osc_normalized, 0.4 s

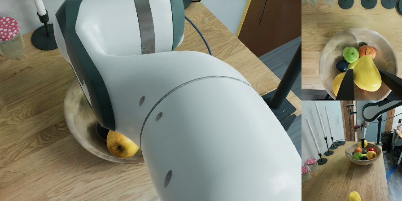R 541 -234 169, 0 0 -100, -6 -100 0, 69. Camera 150 14 785, 46 -33 -83, -58 -81 0

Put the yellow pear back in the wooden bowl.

[-0.002, -0.001, -0.245, 0.000, 0.000, 0.000, 0.29]
